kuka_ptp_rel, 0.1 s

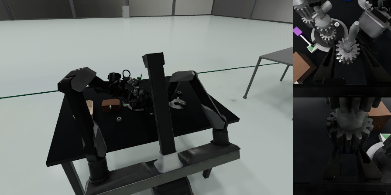R joints 47 114 -54 -51 20 -31, 322 80 77, 26 92 -31, 96 -27 2, 22. L joints -40 77 -47 -13 -8 28, 318 87 169, 43 -70 -57, -86 -51 -2, 42. Camera -512 246 680, 81 -25 -53, -29 -96 0

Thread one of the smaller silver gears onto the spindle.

R: PTP_REL {A1 -0.01, A2 0.01, A3 0.00, A4 0.05, A5 -0.09, A6 0.01}
R: GRIP(0.0)
L: PTP_REL {A1 0.13, A2 -0.01, A3 -0.15, A4 0.39, A5 -0.48, A6 -0.25}
L: GRIP(56.0)
